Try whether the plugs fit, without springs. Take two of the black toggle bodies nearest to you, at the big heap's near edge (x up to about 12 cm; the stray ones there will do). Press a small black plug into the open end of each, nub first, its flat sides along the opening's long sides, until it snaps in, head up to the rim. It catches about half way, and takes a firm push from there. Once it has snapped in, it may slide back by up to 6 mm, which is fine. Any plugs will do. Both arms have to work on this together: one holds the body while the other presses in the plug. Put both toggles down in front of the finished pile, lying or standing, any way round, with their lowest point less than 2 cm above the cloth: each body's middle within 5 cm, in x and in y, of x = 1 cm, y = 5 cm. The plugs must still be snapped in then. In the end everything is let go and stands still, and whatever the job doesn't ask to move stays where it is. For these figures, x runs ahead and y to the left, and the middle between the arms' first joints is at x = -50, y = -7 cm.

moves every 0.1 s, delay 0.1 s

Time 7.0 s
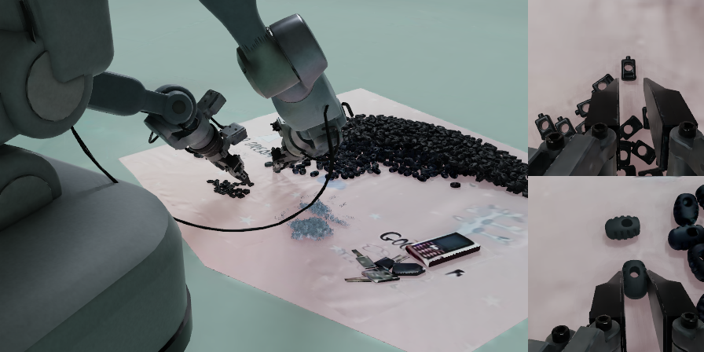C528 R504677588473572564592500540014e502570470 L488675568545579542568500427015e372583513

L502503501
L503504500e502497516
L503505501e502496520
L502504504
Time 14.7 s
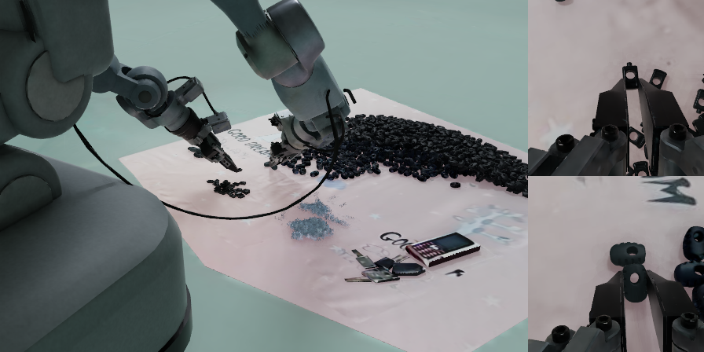C528 R502676592466573560587500549014e502566480 L482671575560577524525510404008e358570545

R502499495500502500490
R502500495
R501501495500503500490
R503501495
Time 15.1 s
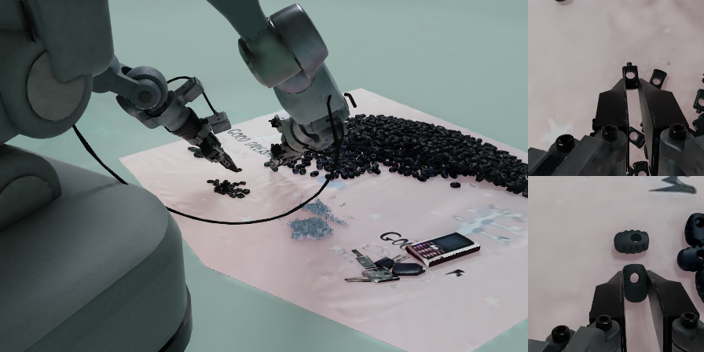C528 R503676589468573561588500547014e503567475 L482671575560577524525510404008e358570545

R501501497500501500514e505499495
R501501498500500500510e505498499
R501501499499500499508
R502499500
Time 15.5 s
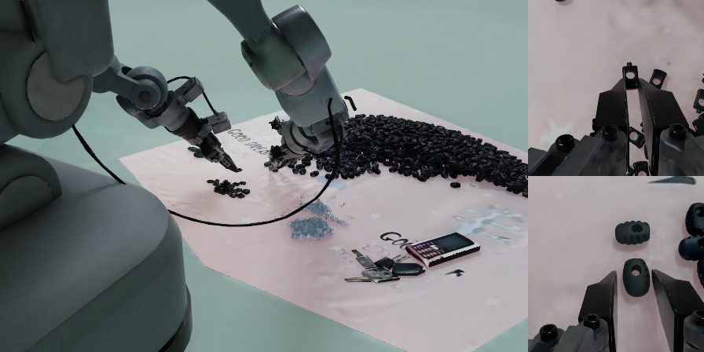C528 R503676588469573561589500545023e504568473 L482671575560577524525510404008e358570545

R501498501
hold
hold
hold
hold
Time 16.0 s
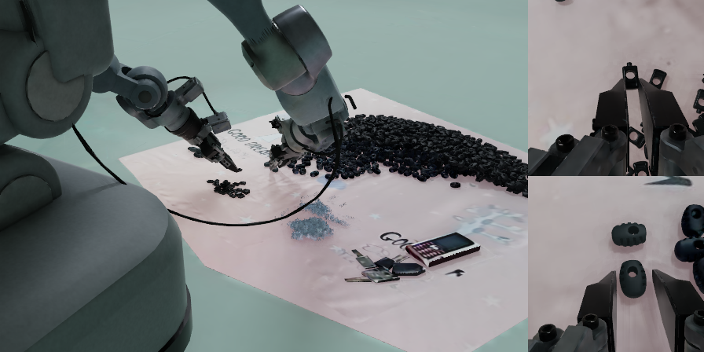C528 R503676589469573561589500545023e504568473 L482671575560577524525510404008e358570545

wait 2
R499502501501499500500
R498504501
R497503502500499501477
R497500503501499501477
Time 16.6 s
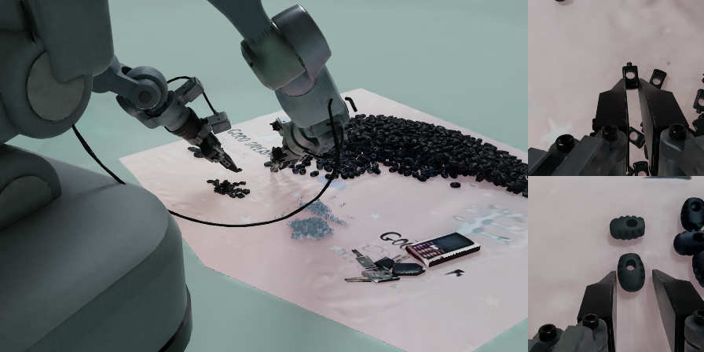C528 R503677588469573561589500545019e504568474 L482671575560577524525510404008e358570545

R498499502501500500486
R498500501500500500487
R498499501500500500487
R500499501500500500487
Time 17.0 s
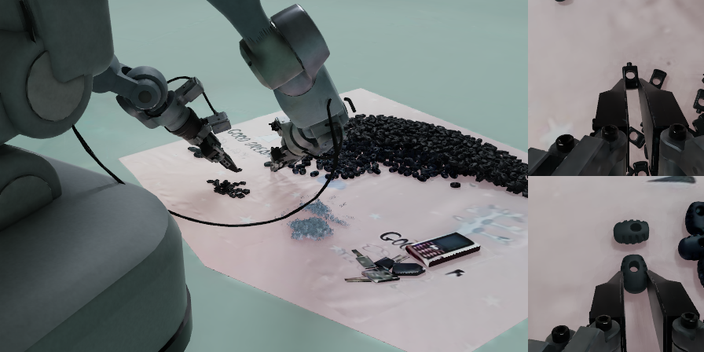C528 R503677589469572562589500546014e503568474 L482671575560577524525510404008e358570545

R499499502
hold
hold
hold
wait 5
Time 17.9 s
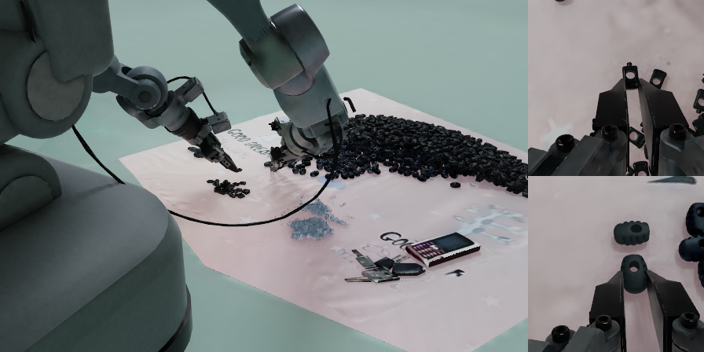C528 R503677589469572562589500546014e504568474 L482671575560577524525510404008e358570546

R500490500 L498499504502507500493
R500480500 L495498507504515500493
R497477497503494498490 L489498516505518501493
R492480493505488495490 L486500520505518501493
R481489487505486494490 L486500520505518501493
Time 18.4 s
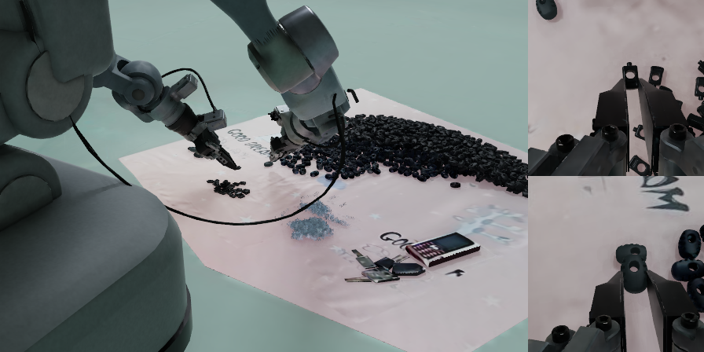C528 R502670589467571562587496550014e507567469 L481669576565575513504514401008e356566552

R474494483504486494490 L485501521506517501493
R468500483504486495490 L486500521506517501493
R470501486505487495490 L486501520505516502493
R481503490503492497490 L490501517503510502493
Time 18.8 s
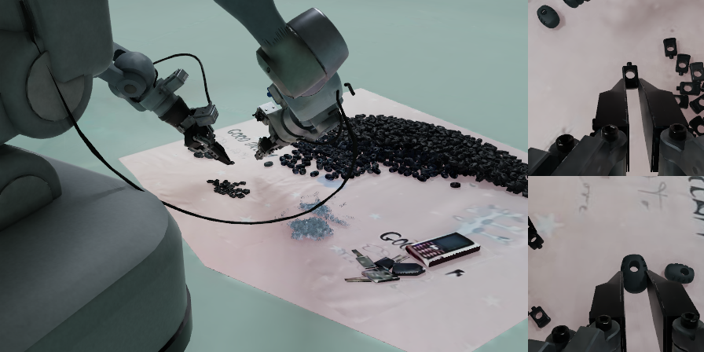C528 R492667584461570560575485565014e510567463 L477668580567574501478521405008e356559559

R484504493501493497490 L491501515503508501493
R486503496502493497490 L492501512503509501493
R485501497502493497490 L491501514503508501493
R487502498502494498490 L493500514503506501493
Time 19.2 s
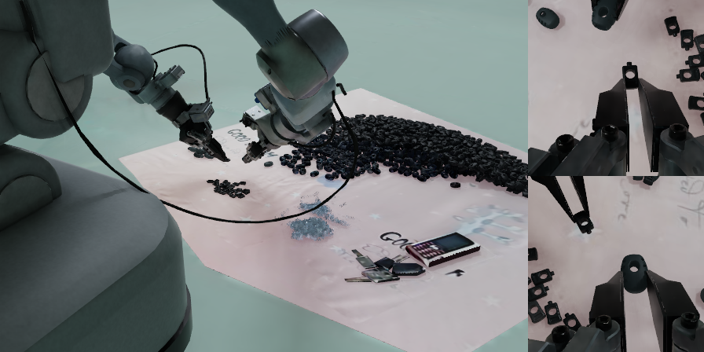C528 R486668582458569558567480572014e510567462 L475668583566575494464524410008e358556563

R490501499501496499490 L494502510502503501493
R494502500501496498490 L496502508501504501493
R494501501502495498490 L497502507502506501493
R492501502502495498490 L498500509503506500493
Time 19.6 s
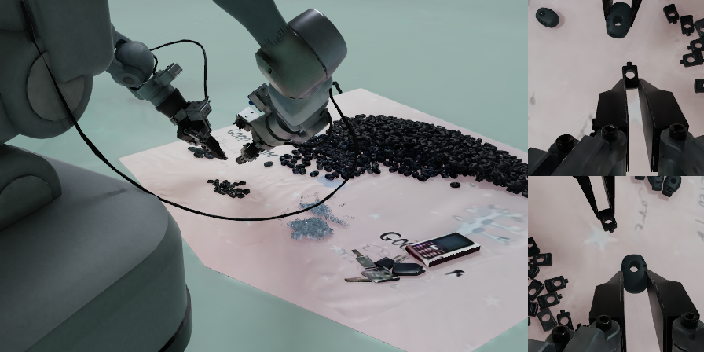C528 R482668582456569557561476576015e509567463 L474668584565575490457525413008e359555565

R493502501501495497490 L498500507502507500493
R493502502502495497490 L497501507502507501493
R495501502501497499490 L498501508502503501493
R498502499 L498501507
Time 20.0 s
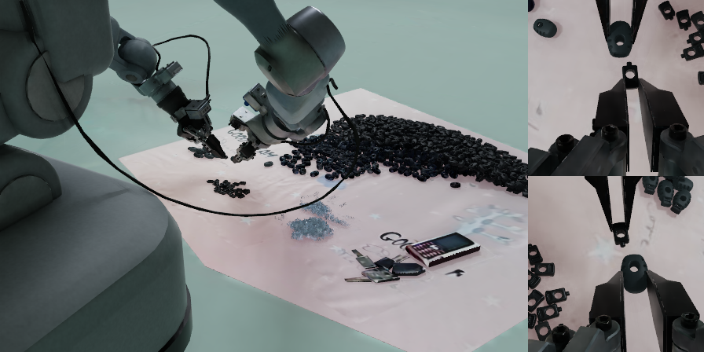C528 R479668583454569556555472579015e509567465 L474667585564575485449528419008e362554566

R500501498 L498502505
R500501498 L498502505
R500501498 L498502505
R500501498 L498501503
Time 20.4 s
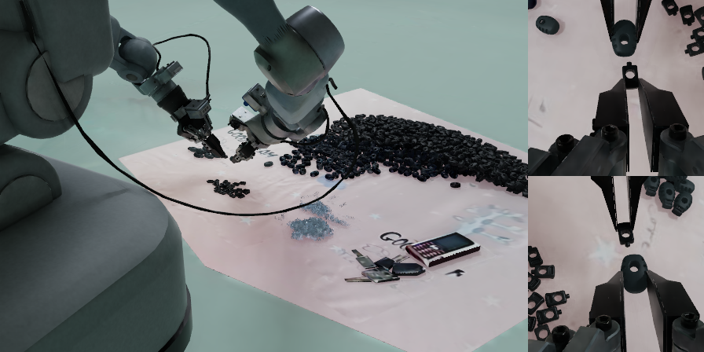C528 R479668584454569556555472579015e509567466 L473667586564575486449528419008e362553566

R500501498
hold
hold
R501501499
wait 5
L504501499500504501493
L507502497501508503493
L507500499501506502493
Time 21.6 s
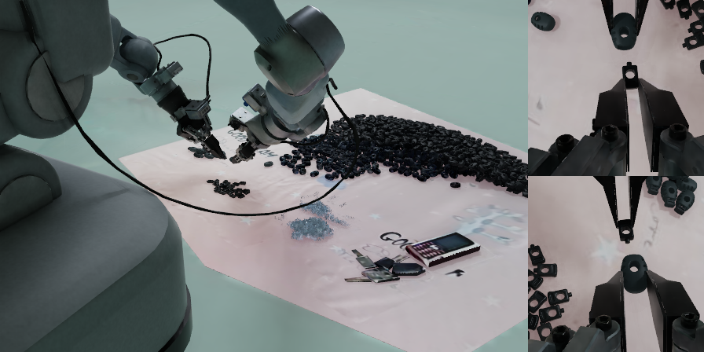C528 R479668583454569556555473579014e509567466 L473668586562577484446527421008e364553566

L505499499
L501501499
L503501497
L504501497
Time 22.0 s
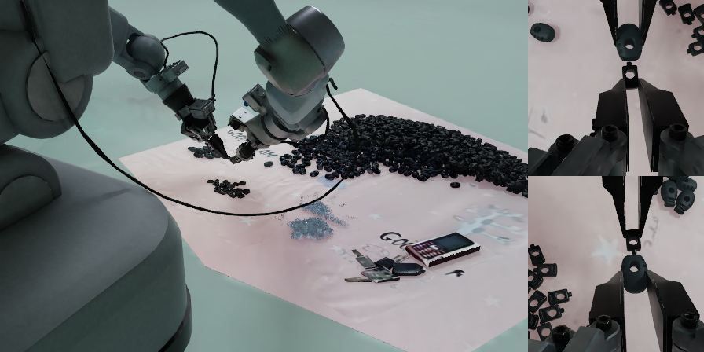C528 R479668583454569556555473579014e509567466 L475668586561577482443527423008e367553567

L504501496
L504500496
L504500496
L506500495
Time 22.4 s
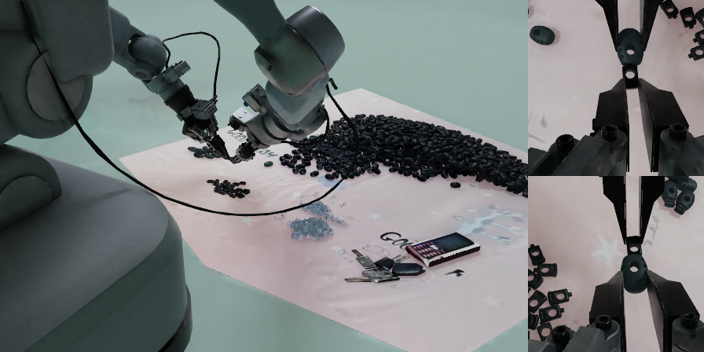C528 R479668583454569556555473579014e509567466 L476668585560578482443527423008e368553567

L505499495
L503499497
L502499498
L502499498
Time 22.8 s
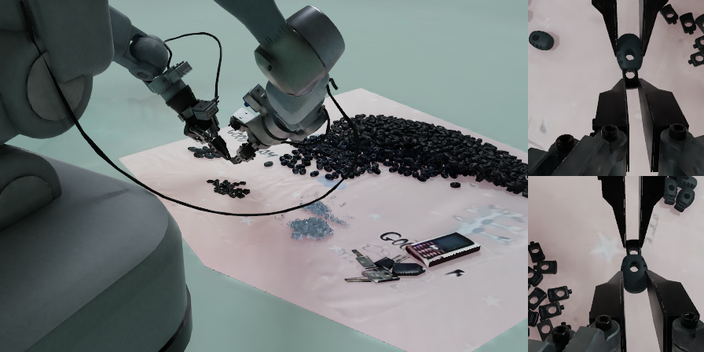C528 R480668583454569556555473579014e509567466 L477668585560578482442527423008e368553567

L502499498
L502499498
L502499498
L502499498
L502499498
L502499498
L502500498
L502500498
L502499498
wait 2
L505500496
L507500495
L512500492
R498499501 L516499489
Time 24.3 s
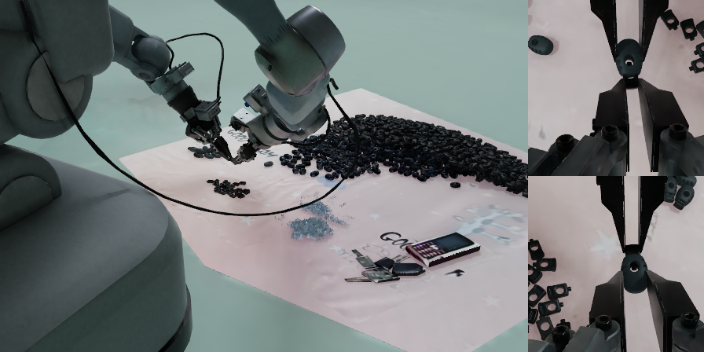C528 R480669583454569556555473579014e509567465 L478669584560578482443527423008e369554566

R496498502 L519498486
R494497503 L521497484
R491495504 L518496486
R489494505 L516494487499501497493
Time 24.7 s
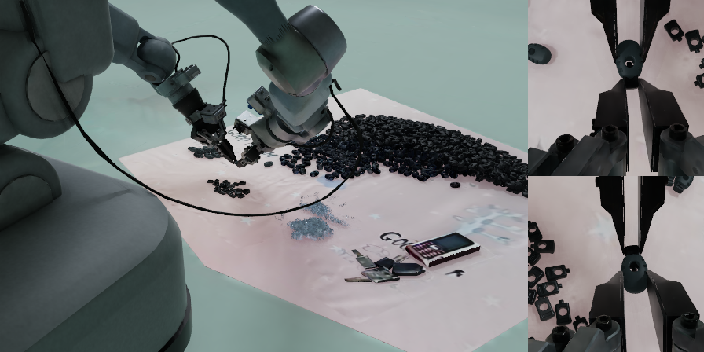C528 R483670582456571555555473579014e510566465 L481670582559579484443527422008e371554566

R487494506502498502490 L507494493498501497493
R487494506502498502490 L502494496498501497493
R487494506 L499494499499501498493
R489495506 L500495499
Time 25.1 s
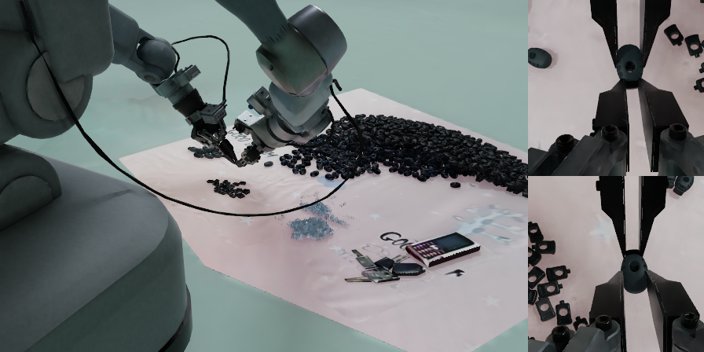C528 R482669582455570555555473579014e510566465 L481670582560578483443527422008e371554566

R491495505 L500496499
R493496504 L499496500
R493496504 L497496501
R495497503 L496497502
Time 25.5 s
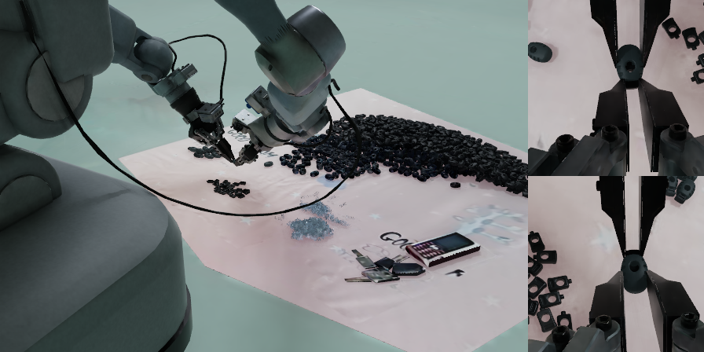C528 R481669582454569556555473579014e509567465 L479669583560578483443527422008e370554566

R497498502 L496497503
R499499501 L496498503
L498499502
hold
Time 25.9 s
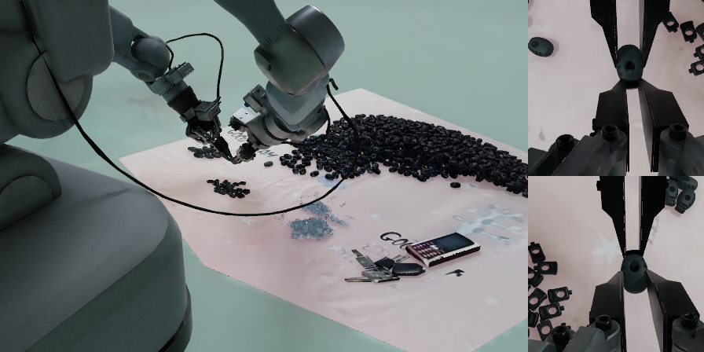C528 R479668583454569556554472579014e509567466 L478668584561578482443527422008e369554566

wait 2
L499500501500500500514
L499499501500500500509
L499500501500500500507
L499500501500500500507
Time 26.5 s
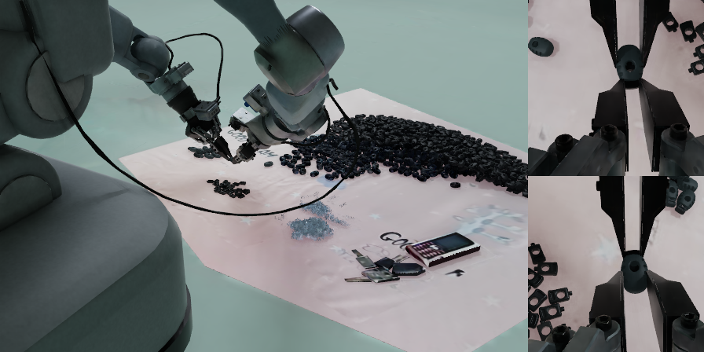C528 R479668583453569556554472579014e509567466 L478668584561577482443527423009e369554567

L500500501500500500507
L497501502500500500507
L495502504500500500507
L494503506500500500507
R500501498 L493504508
R501502498 L493504509
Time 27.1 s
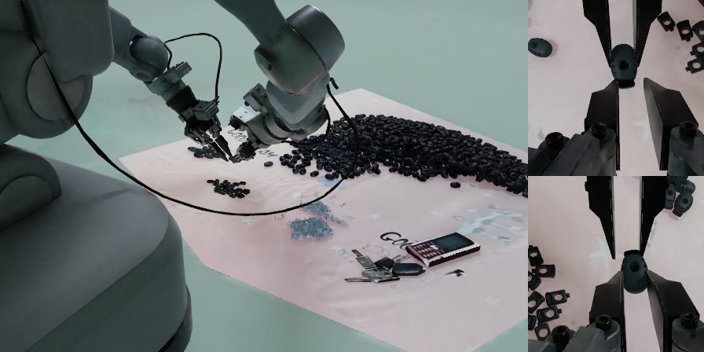C528 R479668584453568556554472579014e509567466 L477668584561577481442527423015e368553567

R501502498 L494504507
R503503498 L495503505
R503502498 L495503505
R502502498 L495503505
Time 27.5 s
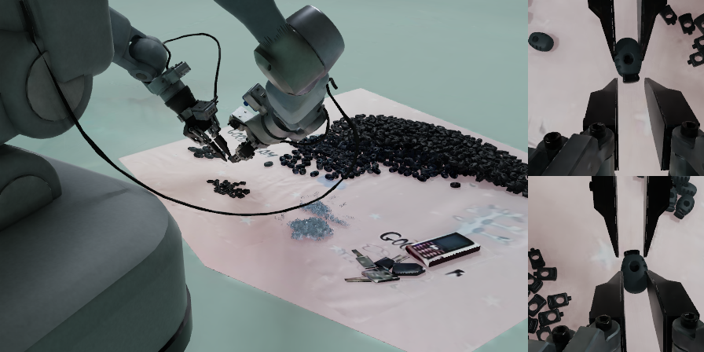C528 R479668583453568556554472579014e509567466 L477668585561577481442527423016e368553567

R502501499 L495503505
R502500500 L496502503
L498502502
hold
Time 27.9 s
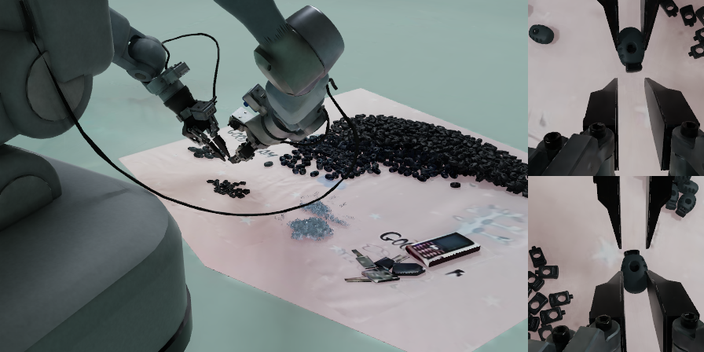C528 R479668583453569556554473579014e509567466 L476669586561577482443527423016e368553567

hold
hold
hold
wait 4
L500500500500500500485
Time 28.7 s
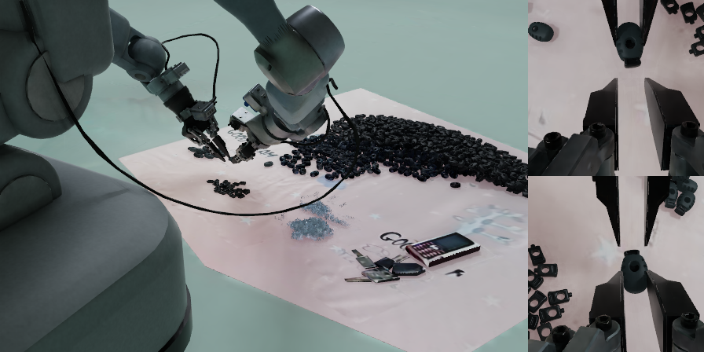C528 R479668583453569556554473579014e509567466 L476669586561577482443527423016e368553567

L500500500500500500485
L500500500500500500491
hold
hold
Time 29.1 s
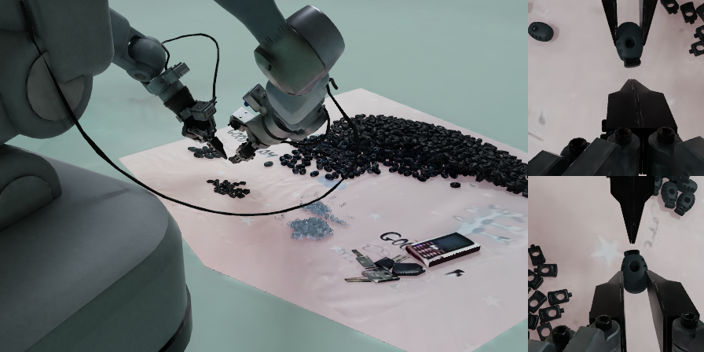C528 R479668583453569556554472579014e509567466 L476669586561577482443527423000e368554567

hold
L504500497
L508500494
L509500493
L507500494
L506500495
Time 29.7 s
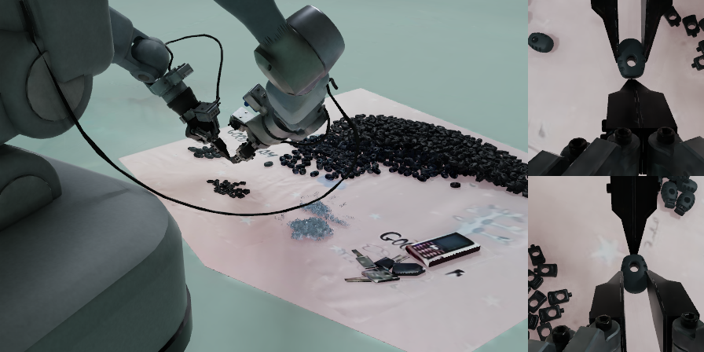C528 R479668583453569556554472579014e509567466 L478669584561577482443527422000e370554566

L508499494
L507499494
R497499501 L506498495
R497499501 L502498497
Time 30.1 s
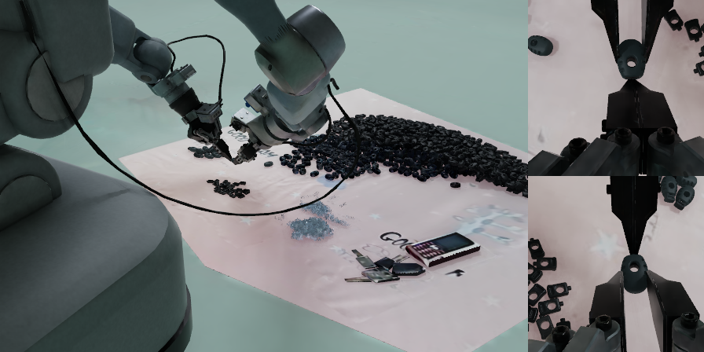C528 R480668583454569556554473579014e509567466 L479670584560578483443527422000e370554566

R497499501 L499498499
R497499501 L497498501
R498500501 L496498502
L495499503
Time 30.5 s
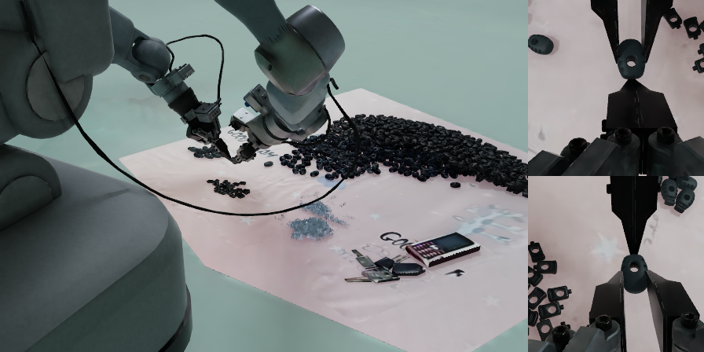C528 R479668583453569556554472579014e509567466 L478669584561577482443527423000e370554566

L495499503
R502501499 L497499502
R502501499 L498499501
R502501499
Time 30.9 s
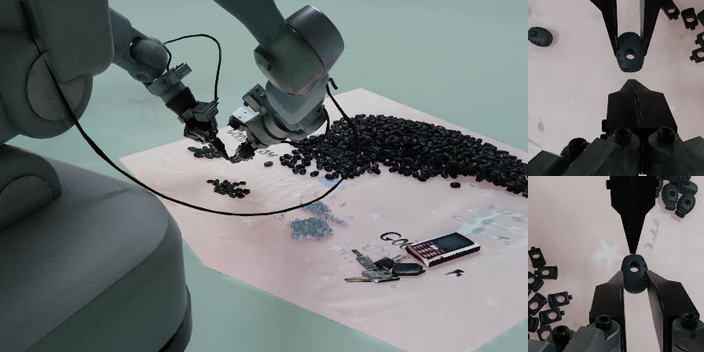C528 R479668583453568556554472579014e509567466 L477669585561577482443527423000e369554566

R502501499
R502501499
R502501499
hold
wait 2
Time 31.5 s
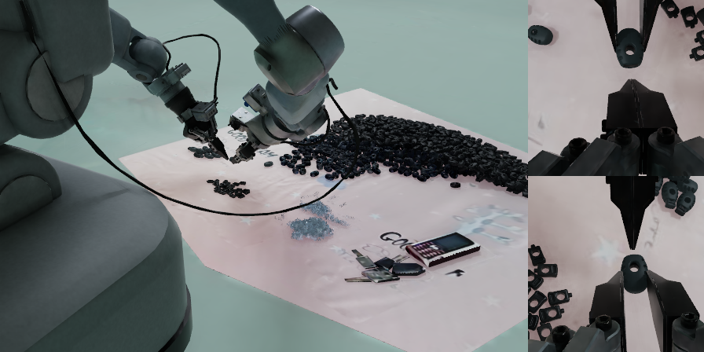C528 R479668583453569556554472579014e509567466 L476669585561577482443527423000e368554566

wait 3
L487495505496493499522
L473491509493486499522
R490499504498505502490 L462492510493486500518
R481499508496510504490 L466490502493488499505
